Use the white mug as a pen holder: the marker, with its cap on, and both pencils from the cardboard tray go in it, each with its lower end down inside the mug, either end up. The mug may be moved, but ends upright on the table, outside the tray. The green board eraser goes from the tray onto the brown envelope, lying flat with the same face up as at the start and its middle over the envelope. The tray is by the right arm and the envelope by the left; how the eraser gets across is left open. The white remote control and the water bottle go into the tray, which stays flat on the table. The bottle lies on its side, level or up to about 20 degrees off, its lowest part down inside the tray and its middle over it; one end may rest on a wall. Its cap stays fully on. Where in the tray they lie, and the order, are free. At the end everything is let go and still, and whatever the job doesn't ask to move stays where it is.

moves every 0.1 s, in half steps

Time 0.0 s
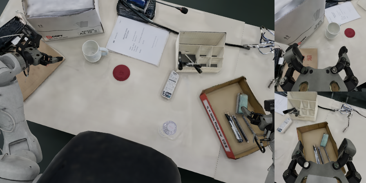C577 R621708288494556583600500507120e591680164 L411709348551559563577501436120e394697238

R504520501491502499500 L517490507
R507538502480506499500 L536480511
R511550502461512497488 L562474518494518506500e458470536
R514550503448514497488 L574478522486532514500e430444566
R513546508442514499460 L568500524483542523500
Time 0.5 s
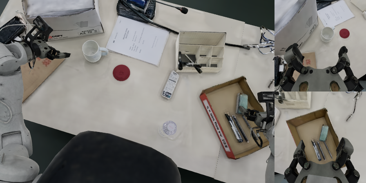C577 R623719287501576566600500499110e597676170 L421705351555564554570500428120e388692245

R515546507441516500465 L568516522482546526500
R515542512442516504460 L559536521484546527500e480430592
R514540514443518508476 L551548518486548526500e493430587
R510540516446518509487e493480641 L538564510487544528500
R505540515448518510500e502434635 L536560512490538525500
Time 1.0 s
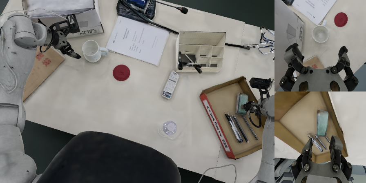C577 R626736287501599511598501482058e598674203 L437716354554582518531501405120e386677267

R510540509466512506500 L534550511495522515500
R516540503481508500500 L509552507496510512500e489454529
R504528501492504501500 L504532501498504505500e498482513
R501510502e501490508 L498510501
R503498503e506488500 L497500503
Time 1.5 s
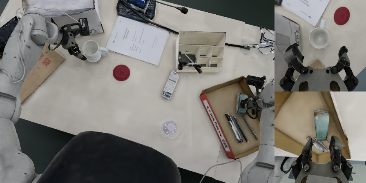C577 R627743288499600499597501478058e597668216 L440724355550586513524500403120e385669273

R506498498
hold
hold
hold
hold
R500516500 L512522504
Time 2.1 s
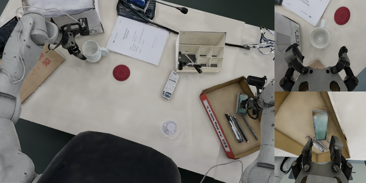C577 R627743288500600499597500477058e597668216 L440725356550586513524501403120e386669274

R498532501 L526546508
R497542497 L534560505
R499542496 L534560505
R499534498 L525544504
R499524498e501494504 L520528501
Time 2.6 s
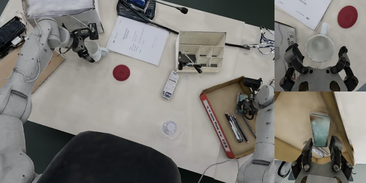C577 R627752288499600499597501477058e595670218 L447737357550586513524500403120e392672276

R499514498500500500460e504490501 L508514504500500500460e499486509
R507504495499500498460 L504506501500500500460e491480510
R504500499499502498460 L494502500499500504460
R500500500500500500460 L496502499499500503460
R500500500500500500460 L498502501500500500460
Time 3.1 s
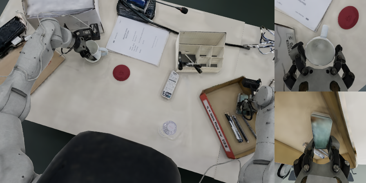C577 R627753288500600499597500477041e596669218 L448738357550586513524500403096e392670277

R500500500500500500460 L498500501500498500460
hold
hold
hold
hold
R498480501
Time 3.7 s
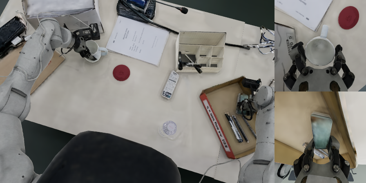C577 R627752287500600499597500477041e596668217 L448738358549586513525500403096e392670277

R498458501
R476434504502496499490
R451422507502490499490
R419422510500474500490
R402424510500464500490e527452482
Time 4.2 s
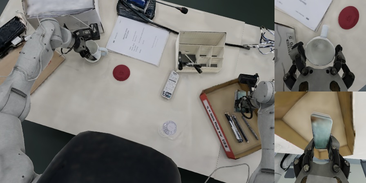C577 R614736288499600499599501488041e601664212 L448738358549586513525500403096e392670277

R393432515502456499490
R397438514501452497490
R390448514499450498490
R389454517499448498490
R384462520501448497490
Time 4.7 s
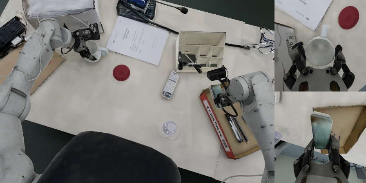C577 R586723292500600499595500530041e603652216 L448738358549586513525500403096e392670277

R382468521501450497490
R380478520500450500490
R378484522500450500490
R378494521500450500490
R376502521500448500490
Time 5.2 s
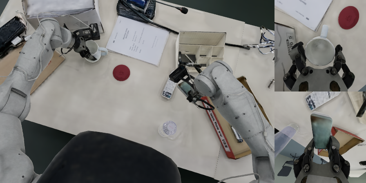C577 R555719296500600499573500568041e596649229 L448738358549586513525500403096e392670277

R378514522499450498490e447486570
R381524524499450498490e438484571
R391536527501450497490
R392546526502452499490
R397568522498456501490
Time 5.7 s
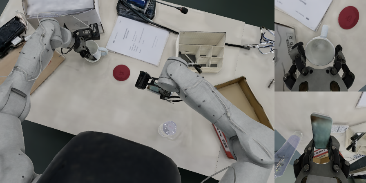C577 R526727302501600500536499593041e580649245 L448738358549586513525500403096e392670277

R403584520497460499490e413516553
R431594514499472498490e424520538
R459594510501482497490
R484578504499494498490
R492562496
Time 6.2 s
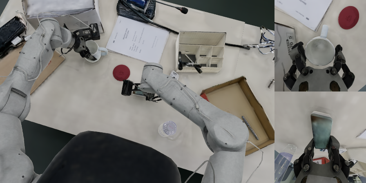C577 R513748305501600501518499598041e565656252 L448738358549586513525500403096e392670277

R500538500
R499528498
R498514501498500501520
R499508498498500501520
R500502500500500500517
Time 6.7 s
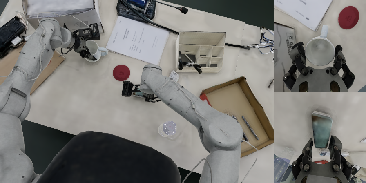C577 R513753305501600500518500598057e563658252 L448738358549586513525500403096e392670277

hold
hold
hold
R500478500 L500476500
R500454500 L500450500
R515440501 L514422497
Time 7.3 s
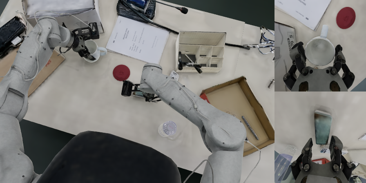C577 R513747304501600499518501598059e566656251 L448733356548587512525499403096e390668277

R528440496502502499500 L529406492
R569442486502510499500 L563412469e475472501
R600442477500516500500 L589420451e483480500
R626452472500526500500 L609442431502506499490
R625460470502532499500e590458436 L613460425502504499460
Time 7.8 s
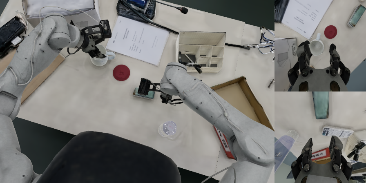C577 R534735299501600499532500595059e583648243 L466715346549586513526500404057e386664277

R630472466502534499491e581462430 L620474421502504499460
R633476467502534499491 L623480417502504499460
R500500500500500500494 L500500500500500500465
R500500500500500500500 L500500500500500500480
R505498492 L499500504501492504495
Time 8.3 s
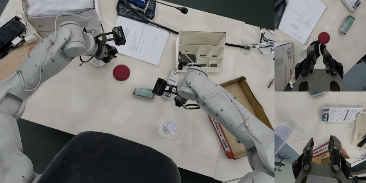C577 R549732295501600500544500590051e592644235 L479713337548587514527501404000e389666278

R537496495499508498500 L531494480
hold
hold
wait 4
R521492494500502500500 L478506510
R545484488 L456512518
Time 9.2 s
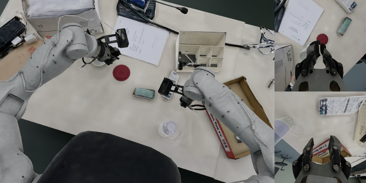C577 R554731294501600499546500589051e595643231 L478713337548586514525502403000e389667277

R584482478502514499500 L417518530497492499540
R609484472502524499500 L393518534497490499540
R628496465500532500492 L378522540500488500540
R629504464500534500492 L383524540499488498540
R631514463500536500482 L410530532498490501540
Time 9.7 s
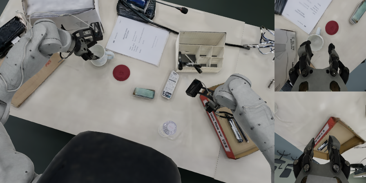C577 R582729287501600500565500576041e604642216 L453717346548586518533501405062e378663272

R630520466500536500486 L435532527498494501540
R629526464500538500485 L476534517499498498540
R631528462500538500491 L498536511500498500536
R631532462498536501495 L511524500498500501522
R629536462498536501500 L505512496497500499509
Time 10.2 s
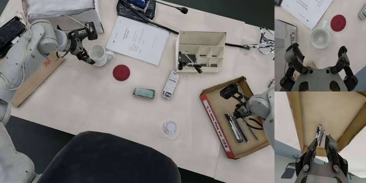C577 R611734280500600500584500554024e608643206 L448724350548586518534501406118e379664271

R609542467500526500500
R592544471499516498500
R553544481497508499500
R522542490
R503528497
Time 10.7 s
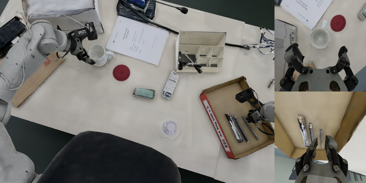C577 R629744276500600500590500543024e607647208 L448724350548586518534501406119e379664271

R502512495e499514498
Re501510496
hold
hold
hold
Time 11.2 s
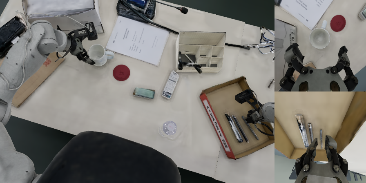C577 R630746275500600499590500543024e607648208 L448724350548586518534500406119e379665271

hold
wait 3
R500518500500498500500 L513522506
R499536498500494500500 L523546511
R499540496 L535558509
R499536496 L533558509
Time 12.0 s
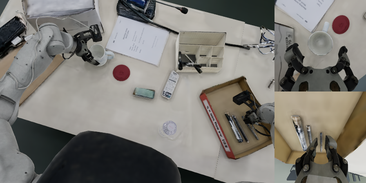C577 R630751275500600499589500545024e606650209 L452731352548586518535501406120e383668273

R499524498 L526544508
R499516498 L518530504
R500510500500500500476 L511514502501500502460
R500506500500500500476 L507506502501500502460
R499504498500500500487 L503500501500500500460
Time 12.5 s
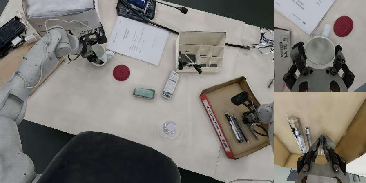C577 R630754275500600499589500545007e605652210 L456738353548586518535501406094e388670274

R499502498500500500494 L503500501500502500460
R499502498500500500494 L502500499500502500460
R499502498500500500494 L503500501500500500460
hold
hold
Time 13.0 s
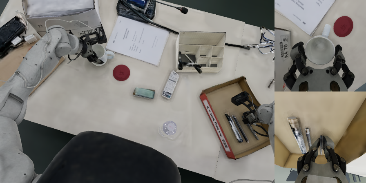C577 R630754275500600500589500545007e605652210 L456738353548586518535500406094e388670274

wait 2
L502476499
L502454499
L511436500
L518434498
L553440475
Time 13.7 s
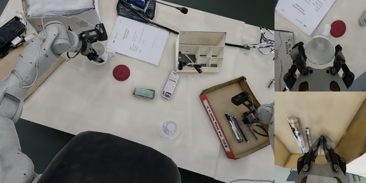C577 R630754275500600500589500545007e605652210 L459728351547587517535500406094e386668275

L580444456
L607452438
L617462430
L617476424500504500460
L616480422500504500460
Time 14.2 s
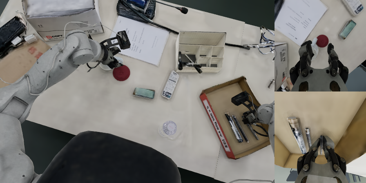C577 R630754275500600500589500545007e605652210 L484719335547586518536500407041e392671276

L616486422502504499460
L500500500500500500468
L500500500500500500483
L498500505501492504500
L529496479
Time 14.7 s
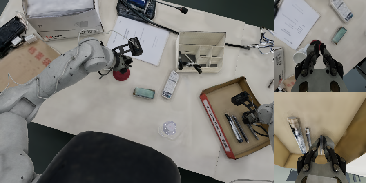C577 R630754275500600500589500545007e605652210 L493718330547586518535501406000e397673277

hold
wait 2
L474504518
L450506533
L410506556499498504518
L388504566496498508518
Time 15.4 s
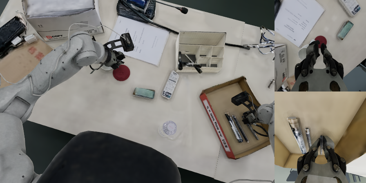C577 R630754275500600500589500545007e605652210 L481719336546587517534500406009e392671277

L375502579497496510530
L374500581497496510519
L398508566498496505511
L422516556
L465528534
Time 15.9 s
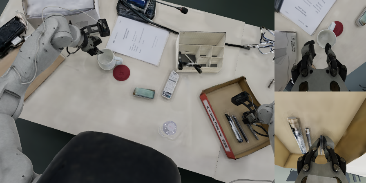C577 R630754275500600500589500545007e605652210 L459721351542590516535500406033e388665278

L490532520
L506522504
L500508500
hold
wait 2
L503518503499500503500
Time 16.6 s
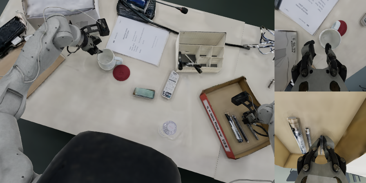C577 R630754275500600500589500545007e605652210 L457726354541590516536501407033e390666278

L507534508
L515538507
L515536505
L514528503
L510522503
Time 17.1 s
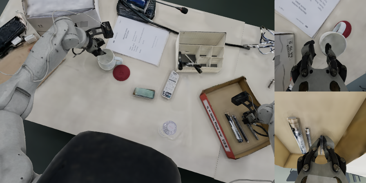C577 R630754275500600500589500545007e605652210 L460734356540590516536500407033e394669279

L504512501500500500467
L503504501500500500467
L502502499500500500479
L502500499500500500494
L502500499500500500495
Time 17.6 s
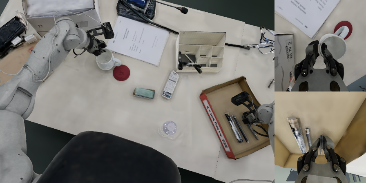C577 R630754275500600500589500545007e605652210 L461735356540590516536500407007e395669279

L502500499500500500495
L502476499
L502454499
L511438500
L518436498
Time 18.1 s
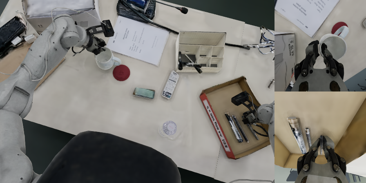C577 R630754275500600500589500545007e605652210 L461728354539591515536500407007e394668280

L552442473
L579444455
L606454434501510497495
L614464427501514497495
L617470424501516497495
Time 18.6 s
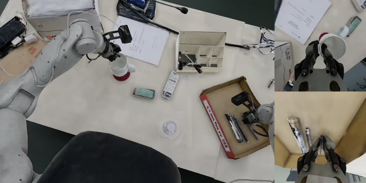C577 R630754275500600500589500545007e605652210 L483718341540591513532500405007e399668281

L618474426501518497495e543494520
L618482426501518497495e550490522
L616484426502518499495
L616490422502518499495
L617490424502518499495
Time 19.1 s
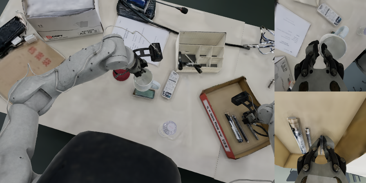C577 R630754275500600500589500545007e605652210 L508716323542590508519500402007e412669285

L615496423501518497495e577490513
L615498425499518498495e581484511
L612504428500518500495
L616504426502516499495
L613510425502516499495
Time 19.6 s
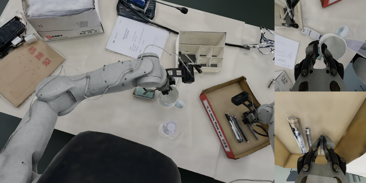C577 R630754275500600500589500545007e605652210 L540717301543590502503500400007e436667285

L613512425500516500495
L612520428500514500495
L610524428500510500495
L596530436500506500495e591480459
L582534445
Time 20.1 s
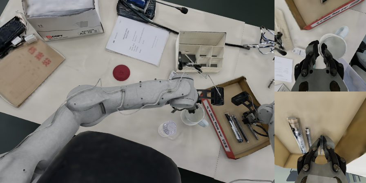C577 R630754275500600500589500545007e605652210 L564723284543590497493500400007e459665277

L549536472
L522534486
L506522498
L502506499
L504498499
